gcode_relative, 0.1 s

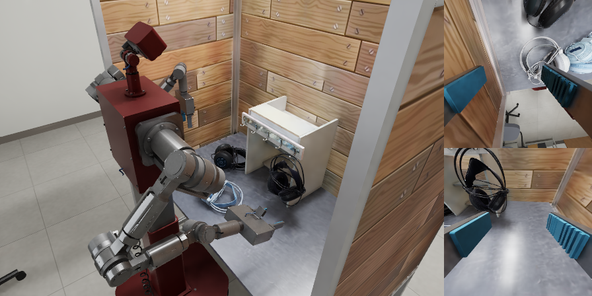R 282 -380 258, 92 3 -38, 3 -100 1, 74. L 375 377 270, 1 -2 -100, -12 -99 2, 74. Camera -288 -869 1057, 48 67 -56, 81 -58 0

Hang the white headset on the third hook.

T2 G91 G1 X2.6 Y-4.9 Z-6.2 A-0.9 B-0.2 C-3.7 S74.0
